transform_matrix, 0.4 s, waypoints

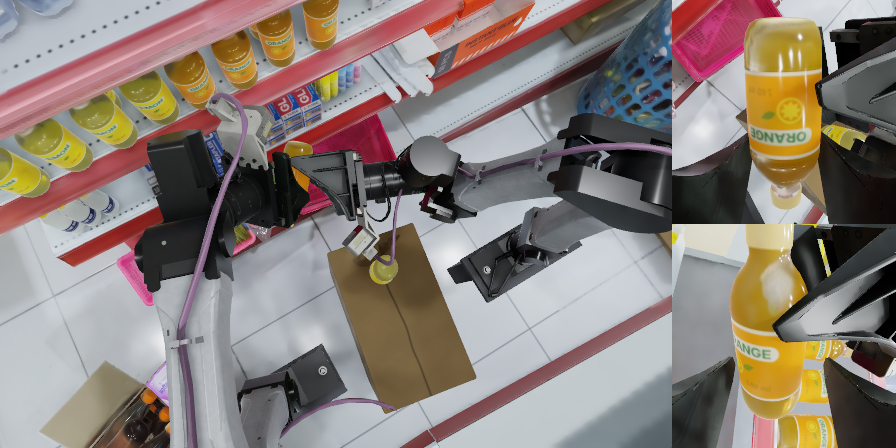R 291 51 651, 35 93 11, -34 2 94, 67. L 266 81 639, 26 -72 -65, -69 -61 40, 46. Camera 78 109 1229, 18 -11 -98, -50 -87 0
right matrix: -0.875 -0.338 0.347 0.291 0.362 0.019 0.932 0.051 -0.322 0.941 0.106 0.651; gripper: 0.067
left matrix: 0.680 -0.686 0.260 0.266 -0.340 -0.609 -0.717 0.081 0.650 0.399 -0.647 0.639; gripper: 0.046

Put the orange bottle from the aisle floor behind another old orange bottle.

right matrix: -0.883 -0.322 0.343 0.292 0.357 0.017 0.934 0.058 -0.306 0.947 0.100 0.649; gripper: 0.068
left matrix: 0.673 -0.693 0.261 0.267 -0.349 -0.607 -0.714 0.081 0.653 0.389 -0.650 0.639; gripper: 0.000
